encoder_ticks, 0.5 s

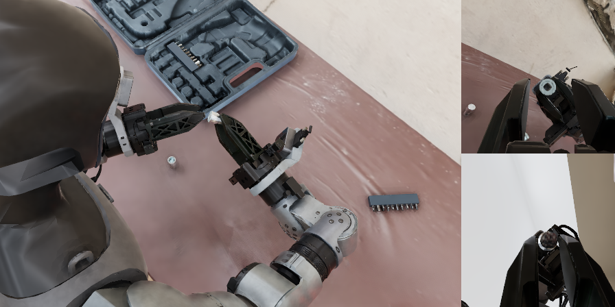R joints -52 -14 3 45 86 92 44, 245 36 164, -1 95 31, -27 29 -92, 15. L joints 17 41 -28 -54 -53 -11 17, 221 66 182, 91 -40 4, -33 -68 65, 34. Camera 39 -212 710, 30 34 -89, 75 -67 0
1451,1889,2078,2563,3022,3090,2545,15,2240,2518,1724,1438,1450,1918,2239,34

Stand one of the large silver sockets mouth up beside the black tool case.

1451,1889,2078,2563,3023,3091,2544,0,2170,2462,1688,1494,1464,1949,2261,15
